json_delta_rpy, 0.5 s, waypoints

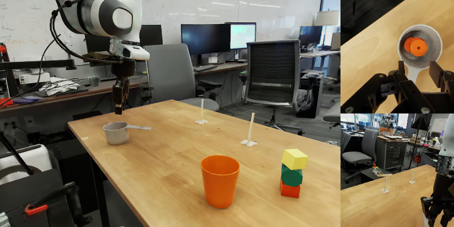R 416 320 124, -16 11 -98, 54 84 0, 43. Camera 194 -352 313, 50 81 -30, 84 -54 -5

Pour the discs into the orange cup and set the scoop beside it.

{"arm": {"position": {"x": 33.8, "y": -18.8, "z": -19.0}, "rotation": {"roll": 11.8, "pitch": 18.1, "yaw": -7.2}, "grip": 0.54}}
